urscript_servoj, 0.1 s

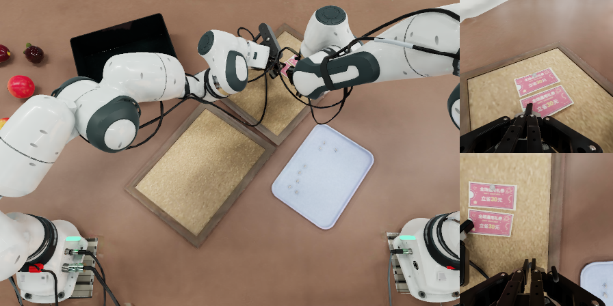R joints 40 25 -6 -123 7 148 70, 469 -204 53, -1 1 -100, -65 -76 -1, 9. L joints -38 74 -20 -59 -38 171 70, 596 -155 21, 24 -69 -68, -94 -33 0, 0. Camera -91 12 1038, 34 1 -94, 0 -100 -1
servoj([0.6927, 0.4341, -0.1034, -2.1449, 0.1173, 2.5916, 1.2141]) # right
rq_move(229) # right
servoj([-0.6612, 1.2869, -0.3446, -1.0343, -0.6611, 2.9918, 1.2285]) # left
rq_move(255) # left

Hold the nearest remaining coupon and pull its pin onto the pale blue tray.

servoj([0.7332, 0.1651, -0.0645, -2.5254, 0.0222, 2.7013, 1.0715]) # right
rq_move(255) # right
servoj([-0.6531, 1.2282, -0.3406, -1.0978, -0.6689, 2.9913, 1.2203]) # left
rq_move(141) # left
